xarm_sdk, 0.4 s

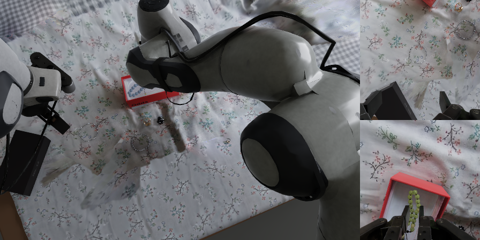R 594 22 57, -2 -1 -100, -85 -52 2, 18. L 404 307 194, 0 0 -100, -65 -76 0, 88. Camera 114 -20 912, 36 -1 -93, -3 -100 0
right.set_servo_cartesian([593.6, 22.4, 57.4, 178.9, 0.1, -58.6])
right.set_gripper_position(178)
left.set_servo_cartesian([404.3, 306.9, 194.2, 179.9, 0.0, -40.4])
left.set_gripper_position(850)

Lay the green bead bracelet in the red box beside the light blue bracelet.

right.set_servo_cartesian([597.4, 25.1, 51.4, 180.0, 0.0, -58.3])
right.set_gripper_position(432)
left.set_servo_cartesian([404.1, 306.6, 194.2, 179.9, 0.0, -40.4])
